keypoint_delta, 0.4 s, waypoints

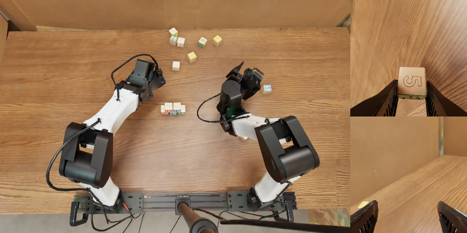R 272 734 428, 56 10 82, 79 22 -56, 72. L -135 808 402, -13 84 53, 47 52 -71, 29. Camera 893, 0 95 32, 100 0 0

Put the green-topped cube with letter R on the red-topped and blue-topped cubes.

R500500500496499503503502498 L569500417552434585527465535
